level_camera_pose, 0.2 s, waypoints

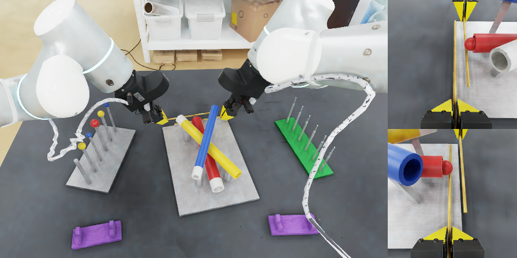R 85 565 542, -46 88 -10, -21 0 98, 3. L -94 557 521, 46 88 11, 21 1 -98, 4. Camera 592, -1 75 66, 100 1 0
R521641386454588490479500598003 L476639380546588511521501402004

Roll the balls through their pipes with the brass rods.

R522642385454588490479500598000 L477640379546588510521501402000
